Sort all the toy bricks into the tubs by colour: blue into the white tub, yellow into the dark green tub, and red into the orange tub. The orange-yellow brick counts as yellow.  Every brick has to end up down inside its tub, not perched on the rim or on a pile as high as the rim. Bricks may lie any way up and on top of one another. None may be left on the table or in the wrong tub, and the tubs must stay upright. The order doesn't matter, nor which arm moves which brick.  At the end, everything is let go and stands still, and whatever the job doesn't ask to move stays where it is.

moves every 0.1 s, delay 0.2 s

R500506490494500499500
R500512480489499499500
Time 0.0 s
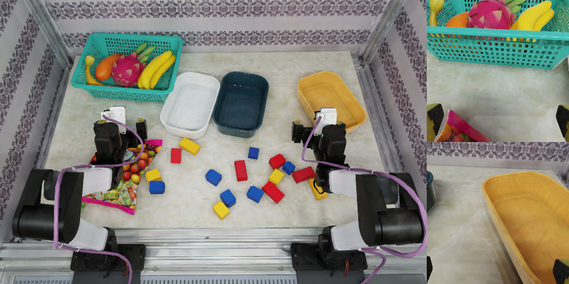C560 R575712390504537593600495497093 L427712393496535594600504503093

R502516463478498498495
R503519450470497497495
R502519439461495495491
R501518435456493495493
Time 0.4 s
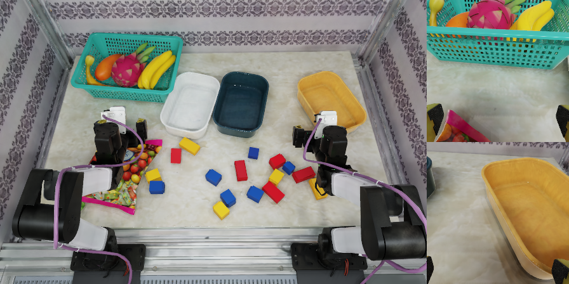C560 R575714384505546588600494498090 L427712393496535594600504503093

R500515438453492496490
R500517439451491496493
R500516440451491497490
R500513441452490498493
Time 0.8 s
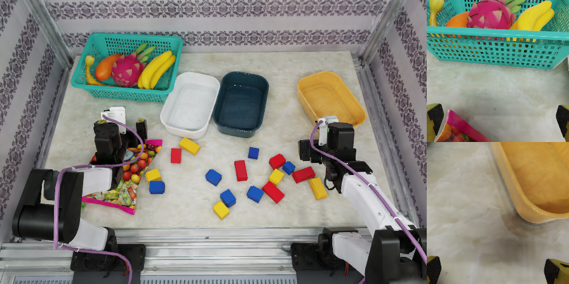C560 R576715370504574568599490505078 L427712393496535594600504503093

R500509442454490500490
R500505443456490501493
R500505452464492501491
R500506460471493502495
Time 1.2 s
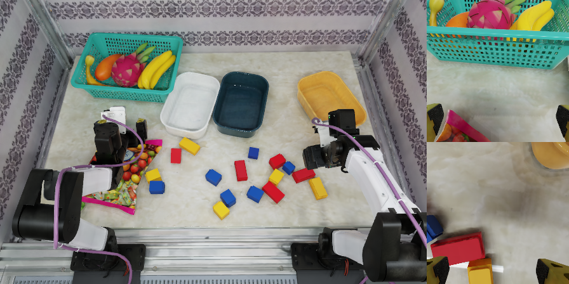C560 R576717359502595532598492517066 L427712393496535594600504503093

R499507461480495502500
R499508461485497502500
R498510468488498501500
R499513473489498501500
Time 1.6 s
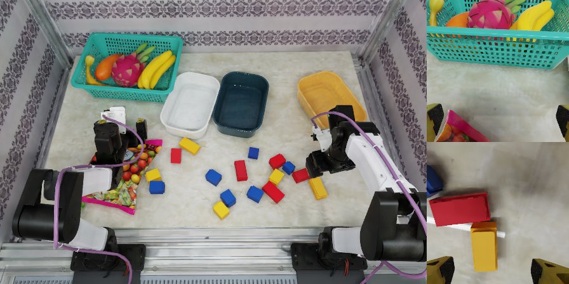C560 R577719350501600509597497523060 L427712393496535594600504503093

R499509479491499501500
R499505483492499501500
R499504485493499501500
R499504485493499501500
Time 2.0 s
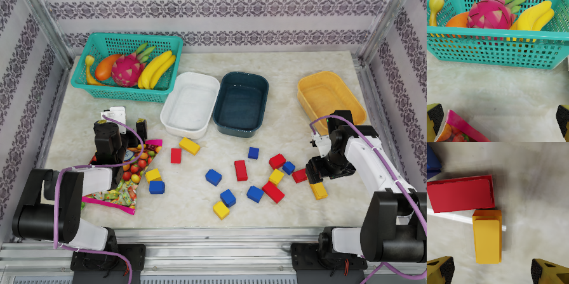C560 R577722347501600504597498525060 L427712393496535594600504503093

R499504485493499501500
R499504485493499501500
R499503486494500501500
R499503489495500501500
R499502493497500501500
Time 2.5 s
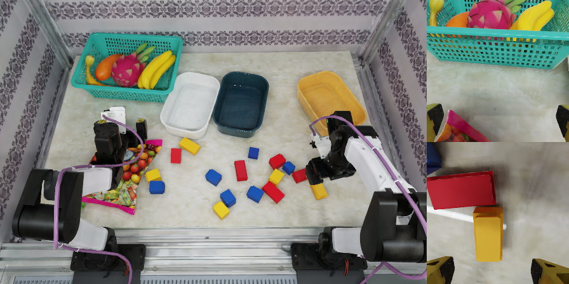C560 R577722345501600502597499525060 L427712393496535594600504503093

R499501496
hold
hold
hold
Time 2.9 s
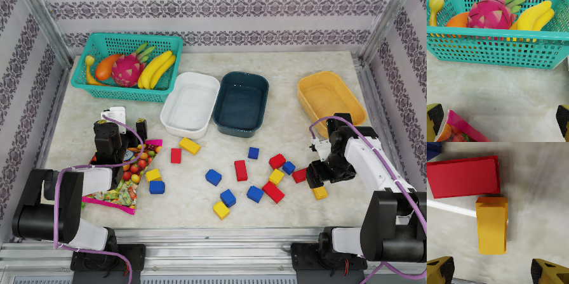C560 R577723343500600499597500526060 L427712393496535594600504503093

hold
R499506505502500499500
R498512508504500499500
R498521510505500499500
R499526515507500499500
R499527515507500499500
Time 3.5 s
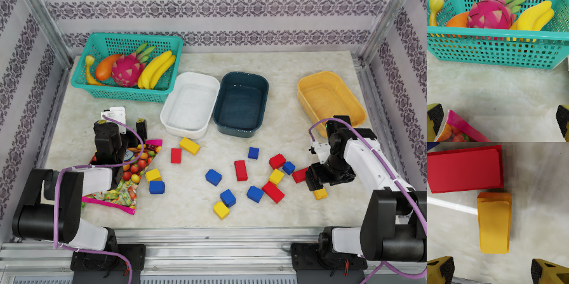C560 R576725341500600496597501526060 L427712393496535594600504503093

R499526515507500499500
R500520513506500499500
R500515511504501500500
R500507512505501500500
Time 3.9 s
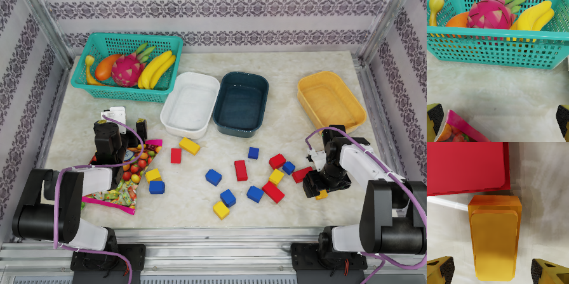C560 R576734339500600494597502526060 L427712393496535594600504503093

R500503512505501500500
R499501512506500499500
R499501512505500499500
R499500511505500499500
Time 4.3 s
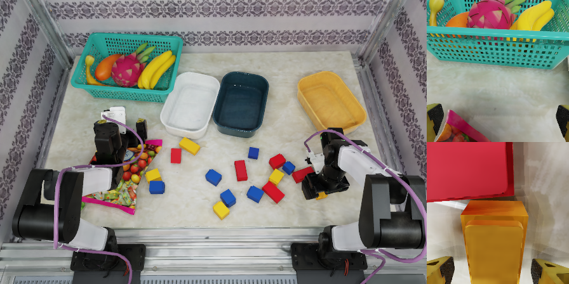C560 R576737339500600494597502526060 L427712393496535594600504503093

R500500511505501499500
R500500510504501499500
R500500507503501499500
R500500504
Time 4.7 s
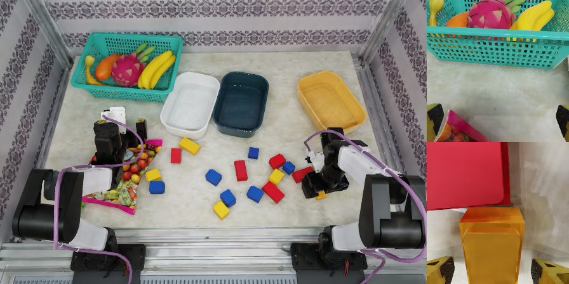C560 R576737341500600496597501525060 L427712393496535594600504503093

R500500502
hold
hold
hold
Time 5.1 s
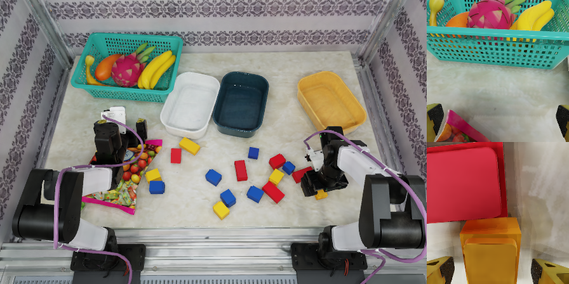C560 R576737342500600499597501525060 L427712393496535594600504503093

hold
R501500500500500500460
R501500500500500500460
R501500500500500500460
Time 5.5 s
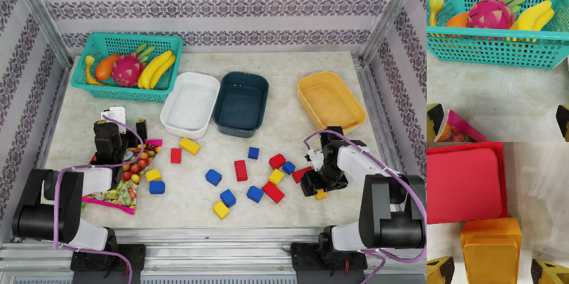C560 R576737342500600499597501525050 L427712393496535594600504503093

R500500500500500500470
R500500500500500500470
R500500500500500500470
R500488497
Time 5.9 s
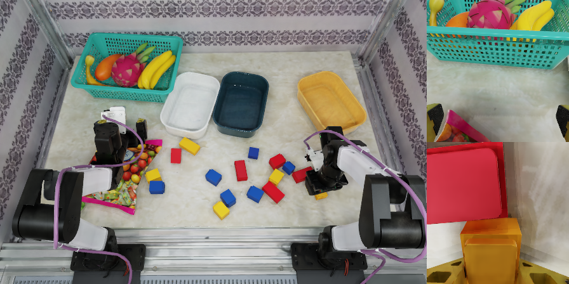C560 R576737342500600499597501525031 L427712393496535594600504503093

R500477494
R498461492498501501490
R495448491497502502490
R488438501498505503490
R481436504497507504490
R467442520499508506490
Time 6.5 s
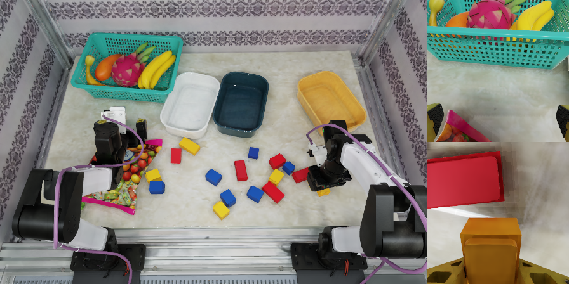C560 R576727343500600500597500524031 L427712393496535594600504503093

R457450533500510509490
R447464541499510511490
R441472544499511512490
R437475547500511513490
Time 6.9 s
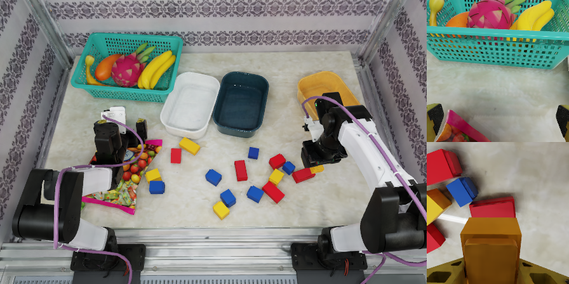C560 R566710355496600505598503520031 L427712393496535594600504503093

R435475551502511514490
R437475551502511514490
R439476549501511514490
R439482551503510514490
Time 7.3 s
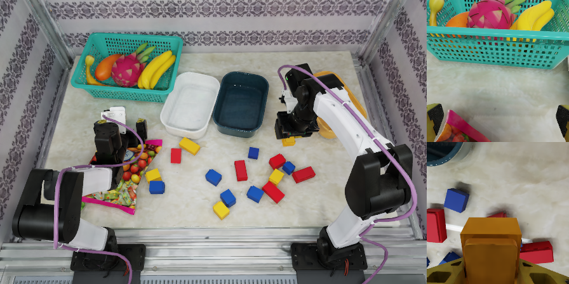C560 R547704374486599510598513513031 L427712393496535594600504503093

R439487553505508514490
R442504551506506514490
R444515552507505514490
R453536544507505513490
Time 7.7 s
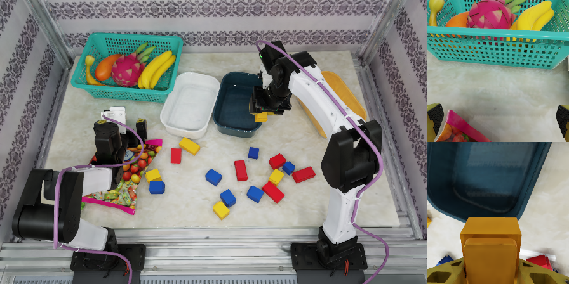C560 R529701392476596516597523506031 L427712393496535594600504503093

R458549538506504511490
R468553525504502509490
R474554516502501506490
R482544509501500504490
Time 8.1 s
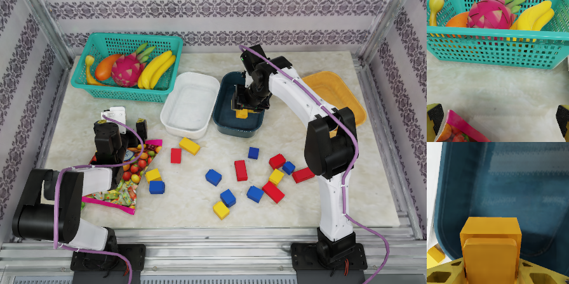C560 R517714402471594519596529503031 L427712393496535594600504503093

R486532506501500503490
R489517505501499503490
R491510504501499503490
R492506504501499503490
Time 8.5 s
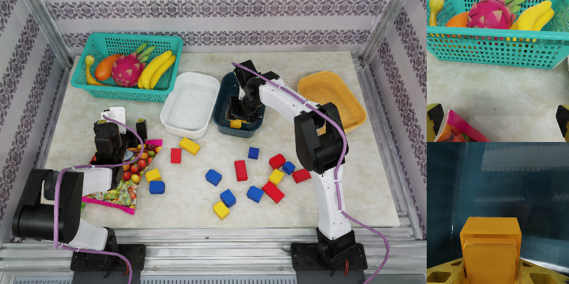C560 R514729403471594516595530501031 L427712393496535594600504503093

R492504503501499503490
R493504502500499503522
R493504501500499503522
R493504501500499503519
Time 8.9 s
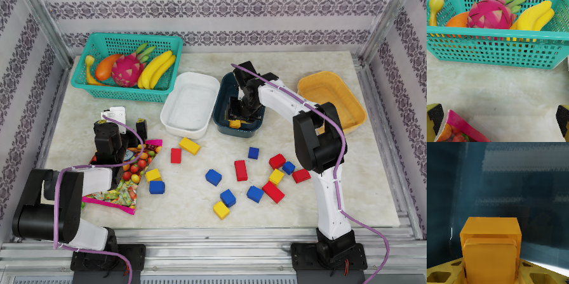C560 R514730404470594517595530501031 L427712393496535594600504503093

R493504501
R494504501
R496504500
R498502500
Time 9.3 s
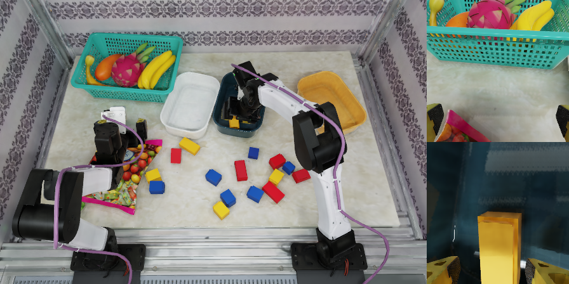C560 R513731404469593517595532502051 L427712393496535594600504503093

hold
hold
hold
hold
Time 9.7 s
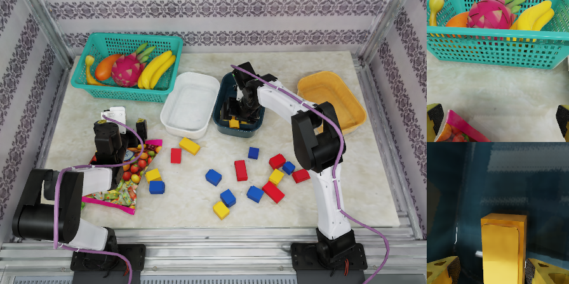C560 R512731404467593517594533502051 L427712393496535594600504503093

R503486498
R506472496
R511458491500501498500
R516443487
R519433477501500494500
R520428469502499490500
R522440455501498485500
R522457441498497481500
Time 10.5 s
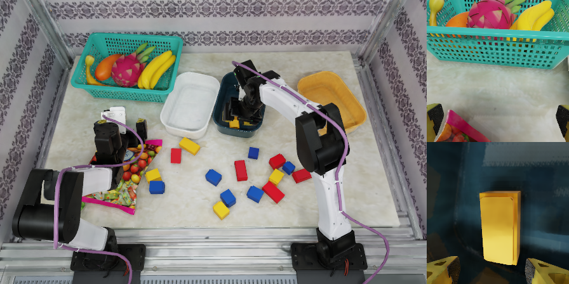C560 R514725399470594513595530501051 L427712393496535594600504503093

R520478430496496478500
R520494424493496477500
R517504430494496480500
R515506438496497484500
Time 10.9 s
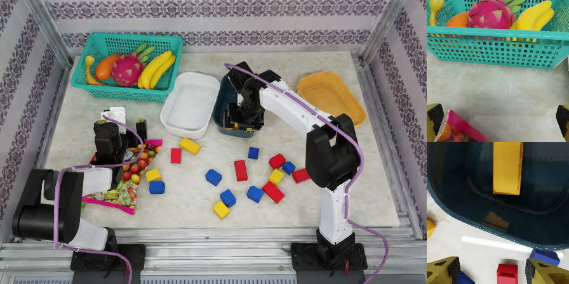C560 R515716382482598509598518506051 L427712393496535594600504503093

R515503456499499489500
R514500471502500493500
R513502486502501495500
R511506494500501495500
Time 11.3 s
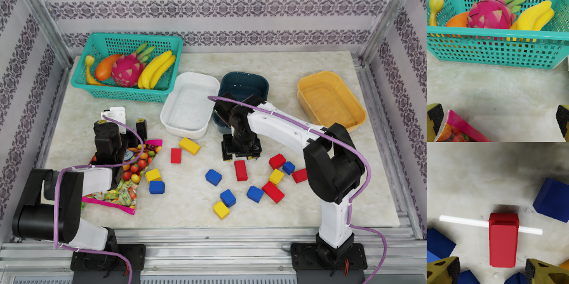C560 R515723362496600498599505512051 L427712393496535594600504503093

R508500500502501496500
R506497502502500497500
R507497501502500497500
R508497501502500496500
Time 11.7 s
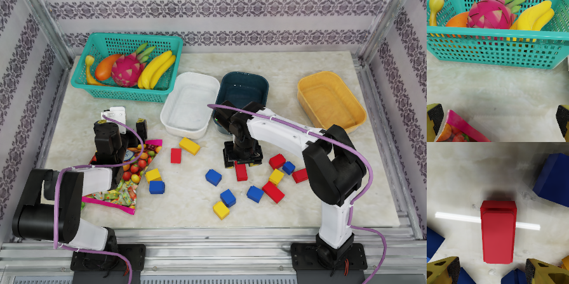C560 R517726359497600497599503512051 L427712393496535594600504503093

R508497500502500496500
R508496500502500496500
R507496500501500497500
R506496500
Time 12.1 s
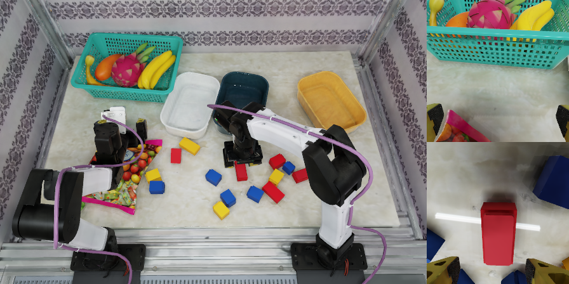C560 R517726359498600497599503512051 L427712393496535594600504503093

R505496499
R505496498
R504496498
R503496498
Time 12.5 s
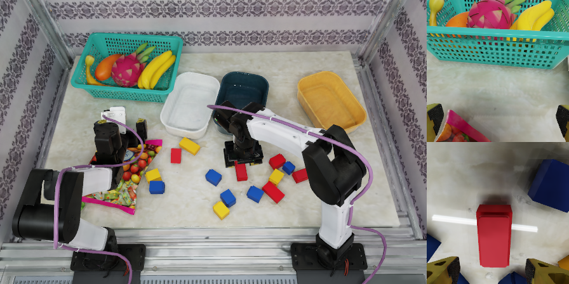C560 R517726360499600499599501512051 L427712393496535594600504503093

R502497498
R501497499
R500497500
R500497500
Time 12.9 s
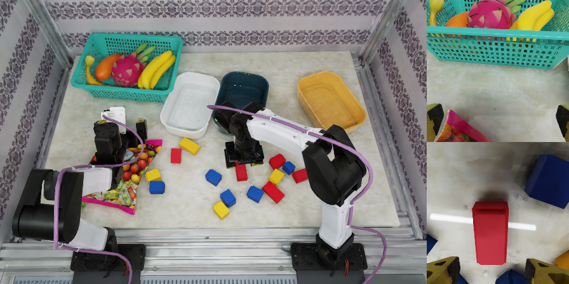C560 R518726359501600498599500512051 L427712393496535594600504503093

R500497501
R499498500
hold
hold
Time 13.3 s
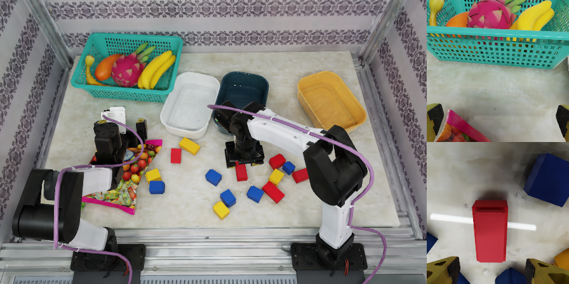C560 R518725359500600498599500512051 L427712393496535594600504503093

hold
R497505502501500501500
R493510504502501502500
R493518504502501502500
R492524506503501502500
R492527505503501502500
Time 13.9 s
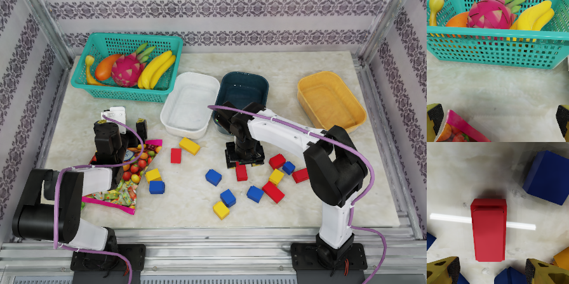C560 R519726358501600498599500512051 L427712393496535594600504503093

R492529505502500502500
R494527504501500501500
R494525503500500500500
R494522503
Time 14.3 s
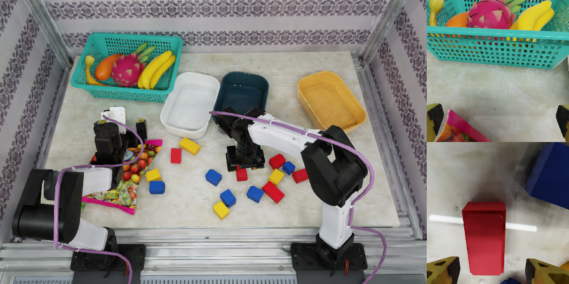C560 R519731358500600498599500512051 L427712393496535594600504503093

R494520503
R495517503
R495516502
R495516502
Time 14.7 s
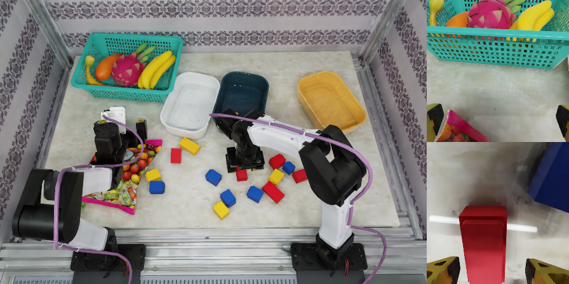C560 R519732358500600499599500512051 L427712393496535594600504503093

R495516502
R496514502
R497508501
R498503501
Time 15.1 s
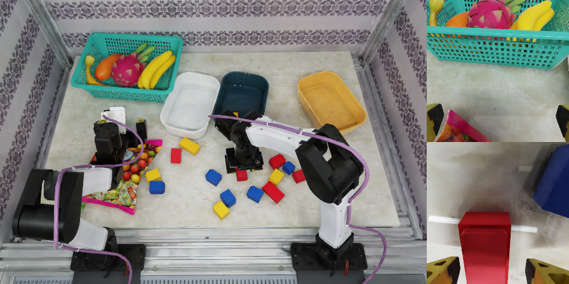C560 R519735358500600498599500512051 L427712393496535594600504503093

hold
hold
hold
hold
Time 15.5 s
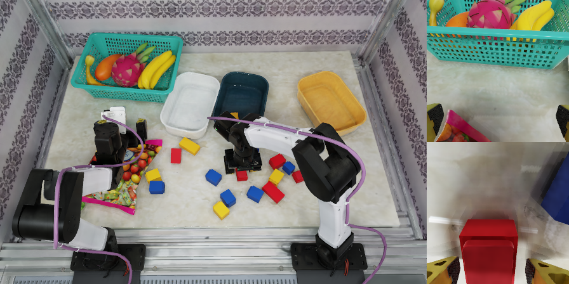C560 R518736359500600499599500512051 L427712393496535594600504503093

R500500499500500500460
R500500499500500500460
R500500500500500500468
R500500500500500500470
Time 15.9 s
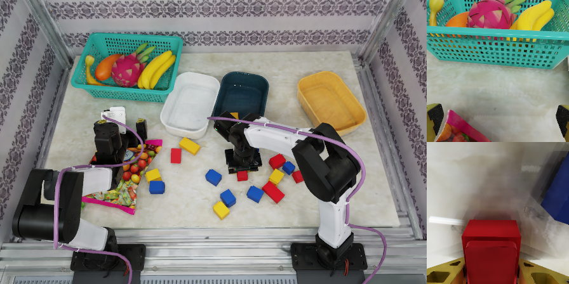C560 R518737358500600499599500512032 L427712393496535594600504503093

R500499500500500500470
R500499500500500500470
R502487498
R504475497499500499490
R509458497
R513441498499500498490
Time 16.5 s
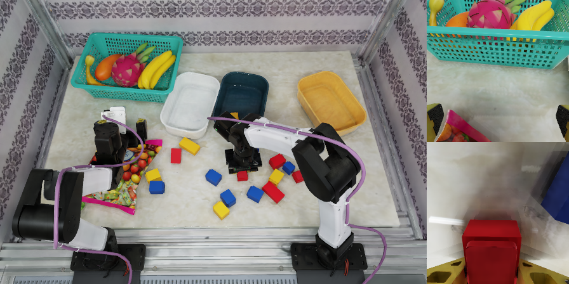C560 R518737358500600498599500512031 L427712393496535594600504503093

R516426505503498499490
R519420509505496498490
R527428518508493497490
R533439526509492496490
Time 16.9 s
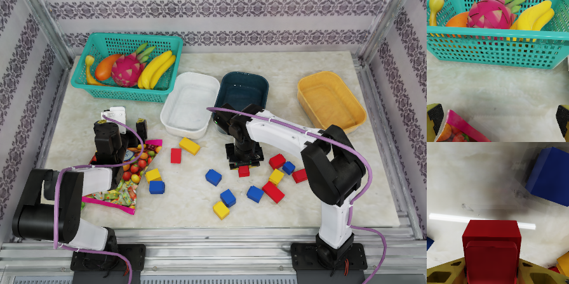C560 R518725359501600498599499512031 L427712393496535594600504503093

R544458538510490494490
R550470548512489493490
R559481556512487491490
R563488561511486488490
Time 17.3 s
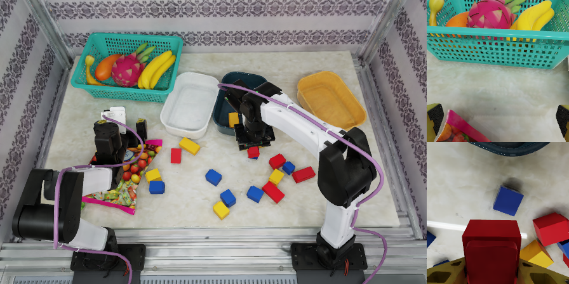C560 R527711369503600507599496516031 L427712393496535594600504503093

R564487567513485488490
R563487571515485487490
R564486572516485487490
R563483574517485487490
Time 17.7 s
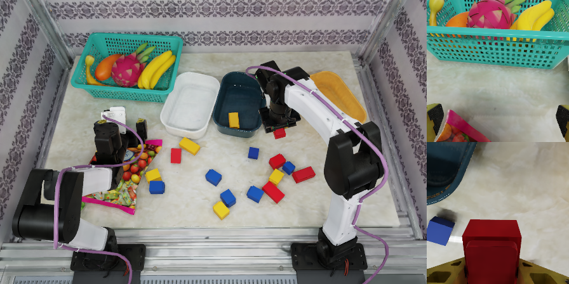C560 R547710384512598514596485522031 L427712393496535594600504503093

R563484576517486487490
R563487577517486488490
R564494576516488488490
R564499575516490488490
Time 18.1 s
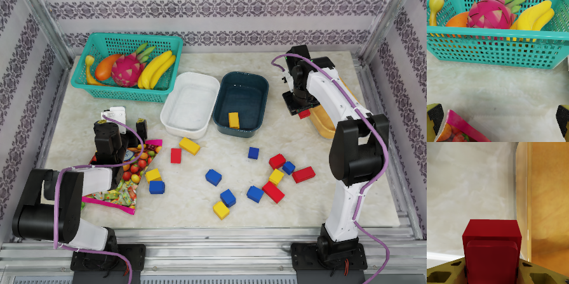C560 R568710402520595525592473529031 L427712393496535594600504503093

R558508571515492490490
R552515567514494492490
R539521555512495495490
R530523546510496497490
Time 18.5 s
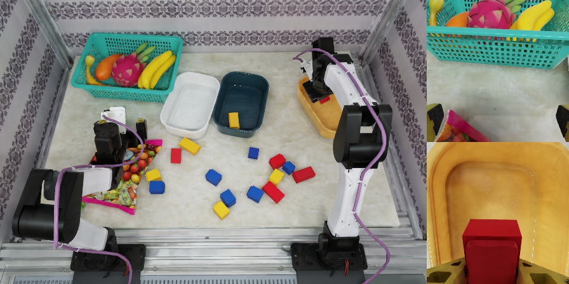C560 R587717420526591533588463531031 L427712393496535594600504503093

R519518533507497498490
R512512526506497499490
R505503520506497499490
R502499516505497498490
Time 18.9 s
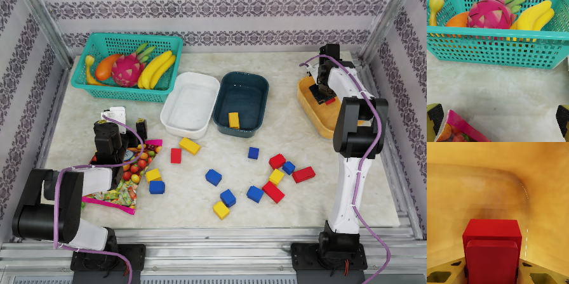C560 R596730427528590533586461533031 L427712393496535594600504503093

R502495515506498498490
R503495513505498499490
R505495512505499499526
R505496511504499499526
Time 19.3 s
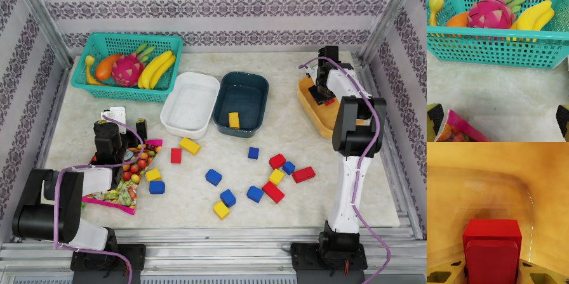C560 R596732428528590534586460533031 L427712393496535594600504503093

R505496511504498499523
R505496511504499499500
R503496510504499499500
R501496508503499499500
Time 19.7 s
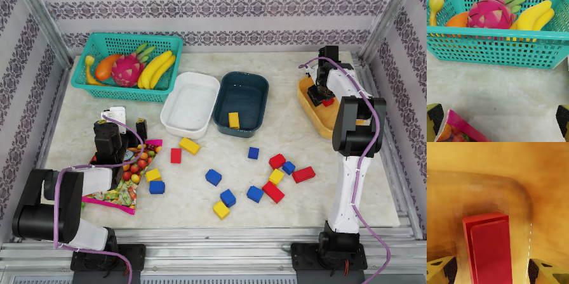C560 R596732429528589535585460533055 L427712393496535594600504503093

R501495506
R501495505
R501496503
R501497502
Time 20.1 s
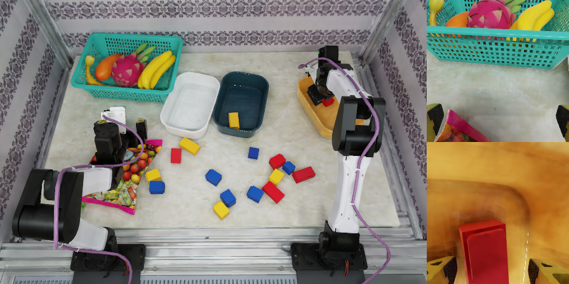C560 R596732431528588537585459533055 L427712393496535594600504503093

hold
hold
hold
R500501498
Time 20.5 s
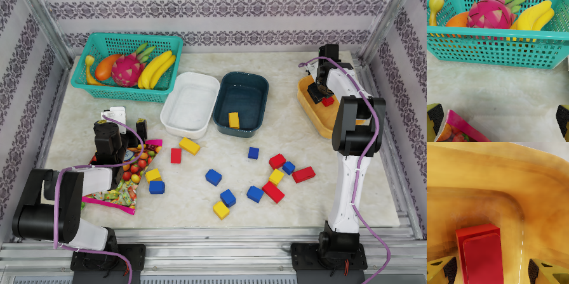C560 R596731432529588539585458533055 L427712393496535594600504503093

R500501498
R500501498
R500501498
R500501498
R500501498
R498486495
R496471492
R491457486500502501500
R487443480501503502500
R479438464501510506500
R470434451501515510500
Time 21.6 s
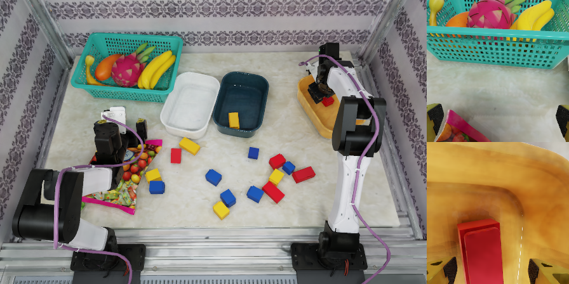C560 R596729430528589536585459534055 L427712393496535594600504503093

R461442436501522515500
R456459422498528519500
R453479413494534523500
R450491411492537526500
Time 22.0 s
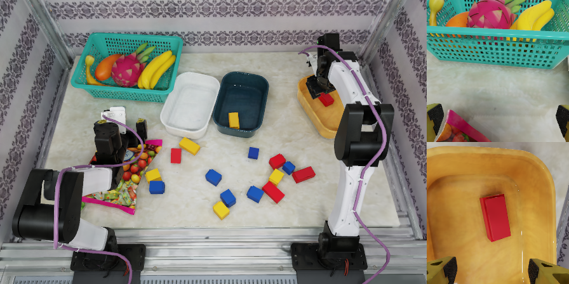C560 R587712420526590536591465521055 L427712393496535594600504503093

R449499410490540526500
R449502410489542526500
R450503412489543524500
R450505413489542522500
